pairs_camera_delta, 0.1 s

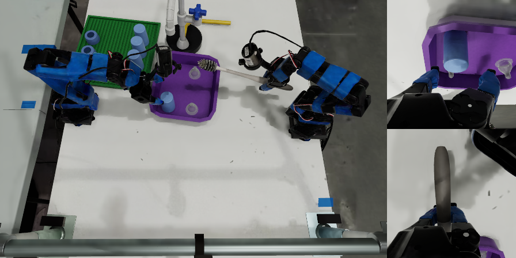R 202 -122 678, -21 17 96, -16 97 -20, 10. L -92 -93 643, 49 30 82, 3 -94 33, 51. Camera 672, 2 -33 -94

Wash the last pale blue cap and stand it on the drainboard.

R: position x=+0 y=+0 z=+0 grip=-10 | L: position x=+0 y=+0 z=+0 rotation rx=-0.1 ry=+0.1 rz=+0.0 grip=+1
